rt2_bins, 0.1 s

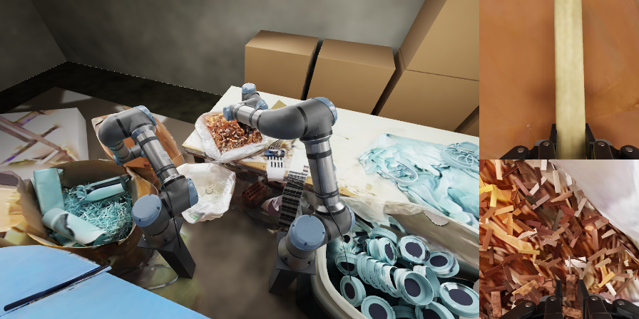R 668 -10 63, 0 0 -100, -31 -95 -1, 20. L 638 723 -245, 22 10 -97, 42 -91 0, 30. Camera -351 -112 952, 66 10 -74, 15 -99 0

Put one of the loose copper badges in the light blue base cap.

0 128 128 128 128 128 128 194 128 128 127 128 128 128 255
